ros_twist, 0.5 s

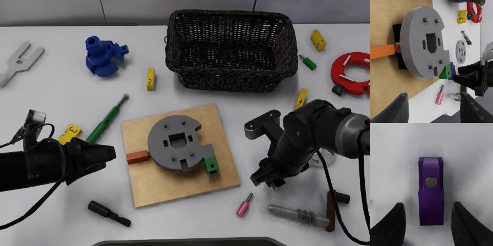R 246 -183 36, 0 0 -100, 50 -87 0, 37. L 241 143 140, 36 -81 -46, -1 -50 87, 39. Camera -9 9 698, 50 -1 -87, -1 -100 1

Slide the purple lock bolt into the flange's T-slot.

right_twist: {linear: {x: 0.000, y: -0.001, z: -0.024}, angular: {x: 0.00, y: 0.00, z: 0.00}}
right_gripper: {position: 0.037}
left_twist: {linear: {x: -0.001, y: 0.000, z: 0.000}, angular: {x: -0.01, y: 0.00, z: 0.00}}
left_gripper: {position: 0.040}
